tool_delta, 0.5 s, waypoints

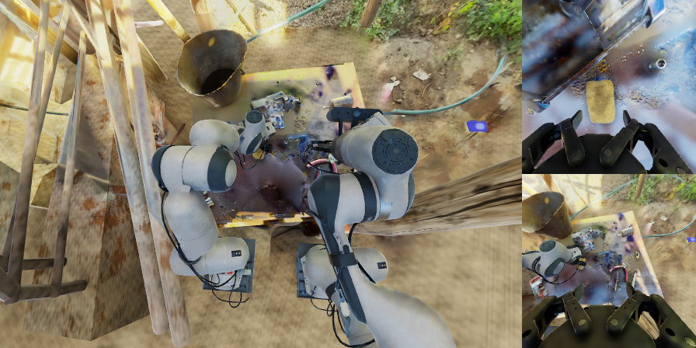R 206 618 305, 3 88 47, 100 1 -8, 89. L -42 1092 517, 3 100 4, 95 -1 -32, 86. Camera 1136, -3 94 33, 100 3 0

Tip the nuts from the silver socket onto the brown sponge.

R500500500500500500500 L509529452489527563462
